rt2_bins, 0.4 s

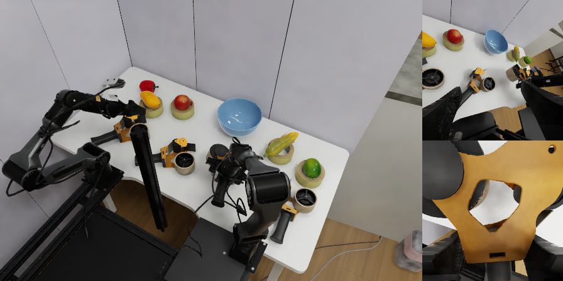R 176 -128 114, 9 27 -96, 12 -96 -26, 74. L 145 215 319, 66 -44 -61, -8 -85 52, 100. Camera -435 -399 1144, 56 30 -77, 48 -88 1

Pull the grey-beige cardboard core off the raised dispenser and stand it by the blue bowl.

0 131 140 154 162 150 91 152 146 91 149 80 160 116 0
